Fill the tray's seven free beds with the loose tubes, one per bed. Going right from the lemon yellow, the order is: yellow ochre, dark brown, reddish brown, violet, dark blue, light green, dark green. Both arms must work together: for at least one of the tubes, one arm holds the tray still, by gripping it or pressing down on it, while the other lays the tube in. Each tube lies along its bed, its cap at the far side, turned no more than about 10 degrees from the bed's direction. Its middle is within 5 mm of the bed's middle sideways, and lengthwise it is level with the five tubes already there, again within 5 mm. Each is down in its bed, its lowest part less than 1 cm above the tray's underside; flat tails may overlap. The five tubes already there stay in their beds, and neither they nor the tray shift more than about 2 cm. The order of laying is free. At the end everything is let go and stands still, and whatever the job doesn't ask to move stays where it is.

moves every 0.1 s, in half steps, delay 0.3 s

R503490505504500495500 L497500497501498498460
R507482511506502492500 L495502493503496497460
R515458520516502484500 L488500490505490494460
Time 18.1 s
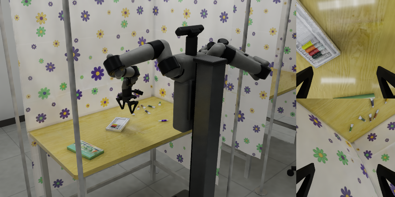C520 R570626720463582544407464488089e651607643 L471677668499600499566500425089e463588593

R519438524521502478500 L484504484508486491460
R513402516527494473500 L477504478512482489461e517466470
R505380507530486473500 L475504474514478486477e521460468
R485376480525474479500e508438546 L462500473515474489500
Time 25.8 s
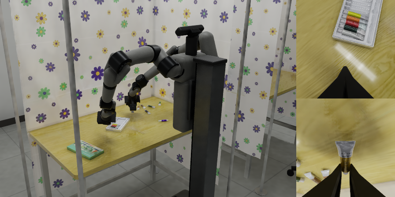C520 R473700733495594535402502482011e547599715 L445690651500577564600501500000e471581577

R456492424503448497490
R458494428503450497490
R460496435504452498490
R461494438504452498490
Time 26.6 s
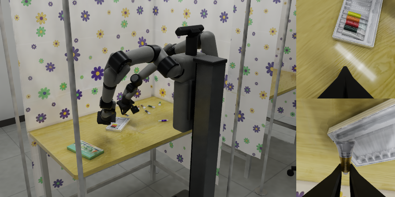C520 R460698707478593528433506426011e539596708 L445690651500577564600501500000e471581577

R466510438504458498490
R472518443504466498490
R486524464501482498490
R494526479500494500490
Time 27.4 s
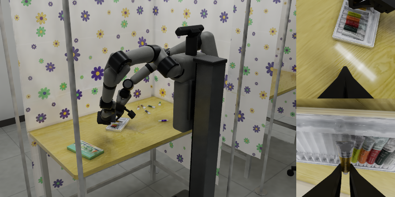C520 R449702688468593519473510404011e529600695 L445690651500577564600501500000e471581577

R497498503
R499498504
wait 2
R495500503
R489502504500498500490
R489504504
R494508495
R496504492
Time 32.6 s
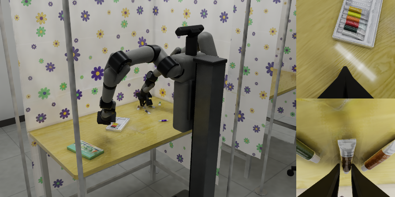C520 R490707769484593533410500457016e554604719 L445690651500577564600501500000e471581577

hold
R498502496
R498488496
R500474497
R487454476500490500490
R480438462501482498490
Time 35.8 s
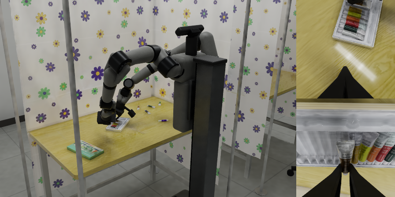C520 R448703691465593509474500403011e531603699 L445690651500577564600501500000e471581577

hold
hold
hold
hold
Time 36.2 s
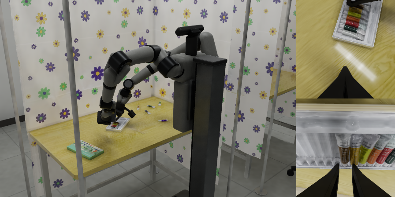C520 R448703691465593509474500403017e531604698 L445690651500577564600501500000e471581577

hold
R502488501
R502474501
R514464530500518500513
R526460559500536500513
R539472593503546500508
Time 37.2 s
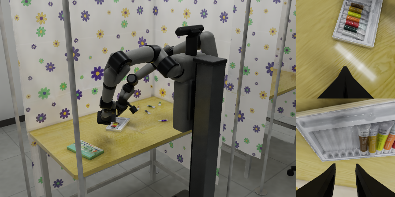C520 R455697703469593517451500413028e539598708 L445690651500577564600501500000e471581577

R550494596501548498500
R548494595501548498500
R549496594500548500500
R552496593500550500500
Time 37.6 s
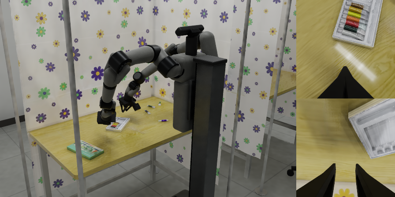C520 R463697720475593525428499431028e546597714 L445690651500577564600501500000e471581577

R553498592500550497500
R553500589498550499500
R553502589498550499500
R553508592500548497500
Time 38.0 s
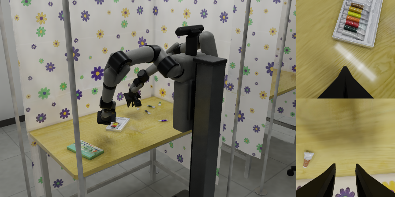C520 R473696740485593533408499461028e552596719 L445690651500577564600501500000e471581577

R550514584500544497500
R533520551498528499487
R521524528497514497487
R508514509498506499493
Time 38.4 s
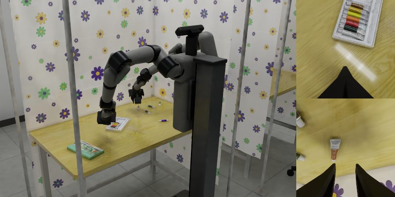C520 R480697755494593536401499487028e555598720 L445690651500577564600501500000e471581577

R498504499
R495498496
R495498496
R497498497
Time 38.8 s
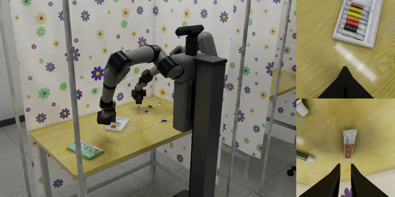C520 R485700762499593536400500497015e555601720 L445690651500577564600501500000e471581577

R497498497
R497498497
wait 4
R499506502498502499500
R497512503
R500528506498504499500
R507542511498506499500
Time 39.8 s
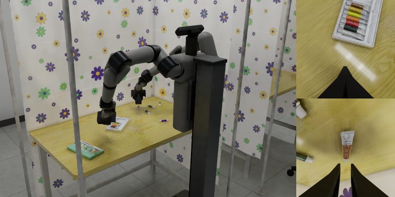C520 R483700761498593536400499497015e554602720 L445690651500577564600501500000e471581577

R505538509
R502528504
R497514500
R499508502
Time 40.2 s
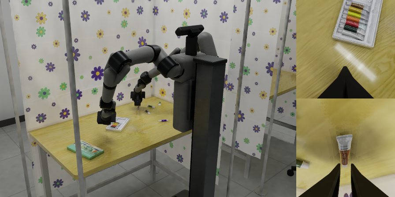C520 R484705763501593536400501501015e552605719 L445690651500577564600501500000e471581577

R500506503499500502492
R500504503499500502492
R502504504502500501495
R502502501
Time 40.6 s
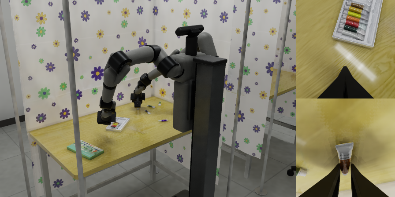C520 R483707763501594535400501501013e551607718 L445690651500577564600501500000e471581577

hold
R503488503
R503472503
R491456479500482500490
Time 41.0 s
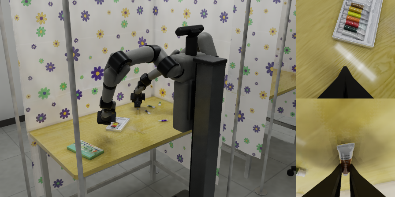C520 R483707763500593536400500501011e551607718 L445690651500577564600501500000e471581577

R481442463500468500490
R469456435498458499490
R459470421499454502490
R454488412502452501490
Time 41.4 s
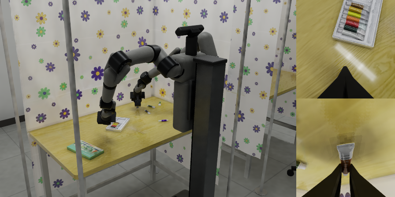C520 R481701758496593535401501488011e553603719 L445690651500577564600501500000e471581577

R454494409502450501490
R449496402500450500490
R446492402500450500490
R446494402502450501490
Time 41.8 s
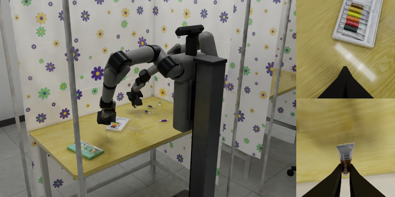C520 R473698742485594532410500457011e552598718 L445690651500577564600501500000e471581577

R447496401499450502490
R450496401499450502490
R449496405502450501490
R452498410503450500490
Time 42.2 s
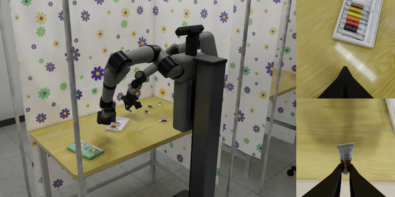C520 R463698722475594524431499428011e546597714 L445690651500577564600501500000e471581577

R451500406500450500490
R457510414500458500490
R466524425500466500490
R482528453500482500490
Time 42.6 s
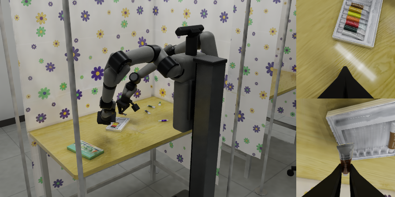C520 R453697704467593514460500408011e538598707 L445690651500577564600501500000e471581577

R494526476
R500516494
R502508501
hold
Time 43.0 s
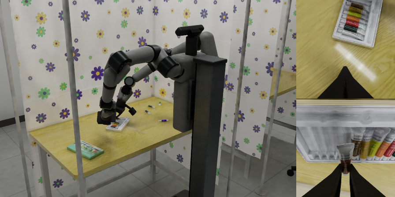C520 R449701694465593509474500403011e533602701 L445690651500577564600501500000e471581577

hold
R498502499
R498504499
R500506500
R500506500
R500504500500500500514
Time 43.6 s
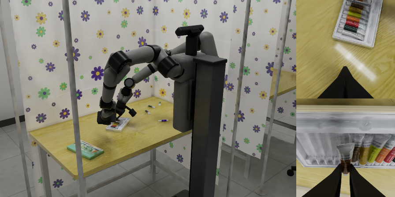C520 R449703694466593509474500403011e532603700 L445690651500577564600501500000e471581577

R500502500499500502506
hold
hold
hold
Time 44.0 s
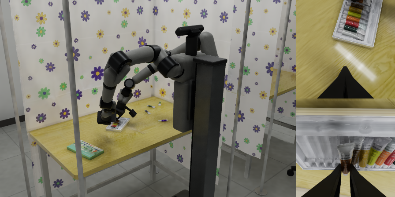C520 R449703694466593509474500403015e532604700 L445690651500577564600501500000e471581577

hold
hold
R502486504501502498500
R500470503501504498500
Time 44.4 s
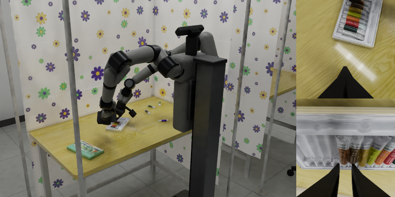C520 R449703694465593509474500403017e533603701 L445690651500577564600501500000e471581577

R516452503501522498513
R530442507503538497513
R557456516501548496508
R572468526504552495500
R584486524502552494500
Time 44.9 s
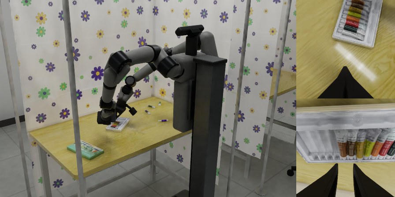C520 R452697693468594513462500407028e536599705 L445690651500577564600501500000e471581577

R587494521501550493500
R587498518499550492500
R586498515501550493500
R588500514501550493500
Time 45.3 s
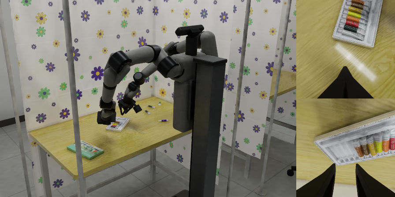C520 R467692696476594524432501427028e546593713 L445690651500577564600501500000e471581577

R588500511498550493500
R586498512498552493500
R588500511496552492500
R589502509496550492500
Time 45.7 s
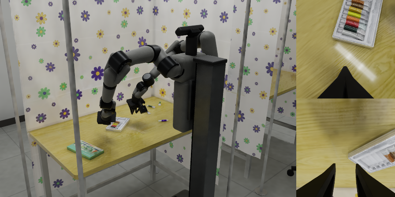C520 R481692698486595529413503451028e553592718 L445690651500577564600501500000e471581577

R591504506496550492500
R593504505494552492500
R591502503494552492500
R590504505494552492500
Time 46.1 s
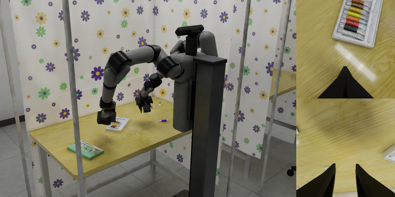C520 R499692701501595531401505489028e560592722 L445690651500577564600501500000e471581577

R590506502494550492500
R585510501492548494500
R578512503493546496500
R551518504496530499500
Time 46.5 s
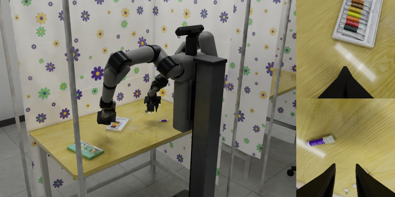C520 R516692703514596525403508524028e568595724 L445690651500577564600501500000e471581577

R533522501497514497500
R514514496496506499500
R507504498
hold
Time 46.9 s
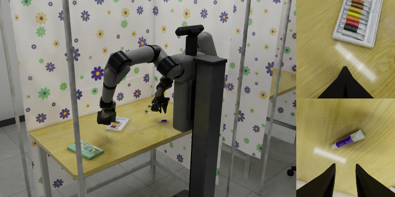C520 R526695704520596520411510544028e575599726 L445690651500577564600501500000e471581577

hold
hold
hold
hold
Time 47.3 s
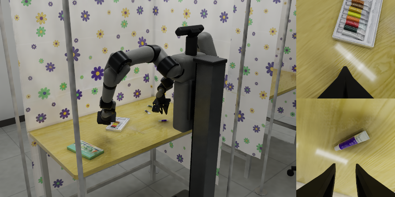C520 R528696704521596519411510545028e576600726 L445690651500577564600501500000e471581577

hold
Re478476495
Re459454489
R492496504e448442485
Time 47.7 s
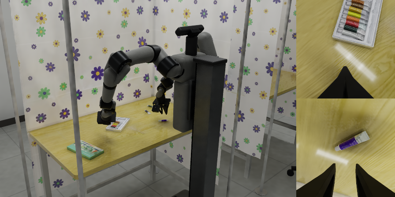C520 R528696704521596518412511546028e575600726 L445690651500577564600501500000e471581577

R489496504e447442479
R492498506506496502500e444440474
R486494517507496504500e442434467
R479492516508498506500e440430460
